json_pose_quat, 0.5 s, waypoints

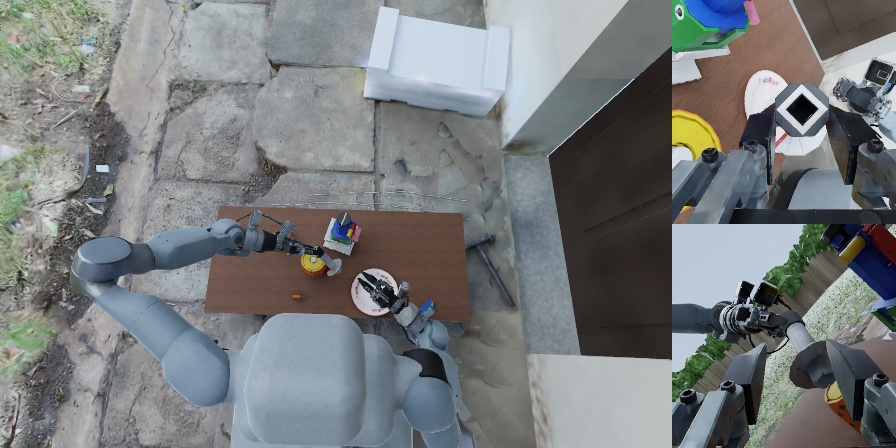R 279 -113 345, 58 79 18, 64 -30 -71, 42. L 358 37 355, -4 -90 -43, -48 -36 80, 30. Camera 70 -38 1529, 31 1 -95, 3 -100 0
{"right": {"position": [0.279, -0.113, 0.345], "rotation": [0.590, -0.637, -0.041, -0.494], "gripper": 0.042}, "left": {"position": [0.358, 0.037, 0.355], "rotation": [0.520, 0.817, -0.221, 0.116], "gripper": 0.030}}

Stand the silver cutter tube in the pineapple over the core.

{"right": {"position": [0.280, -0.112, 0.346], "rotation": [0.590, -0.638, -0.042, -0.493], "gripper": 0.043}, "left": {"position": [0.356, 0.044, 0.362], "rotation": [0.393, 0.834, -0.354, 0.155], "gripper": 0.018}}
